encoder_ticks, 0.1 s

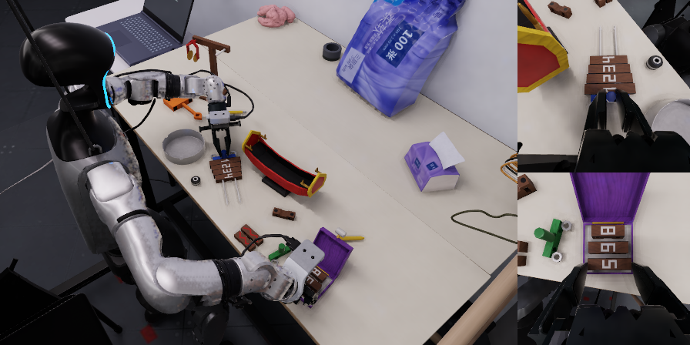R joints -7 -85 20 7 64 34 26, 268 -338 26, 49 16 -86, 31 -95 0, 63. L joints -57 42 -53 41 -20 -14 -83, 297 87 32, -21 -65 -73, -95 31 0, 14. Camera -8 -657 851, 32 58 -75, 88 -48 0
1968,1083,2280,2132,2781,2436,2341,63,1399,2526,1445,2519,1823,1884,1099,14

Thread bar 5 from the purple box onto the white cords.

1996,1028,2248,2097,2831,2450,2342,52,1400,2529,1441,2512,1824,1900,1099,0
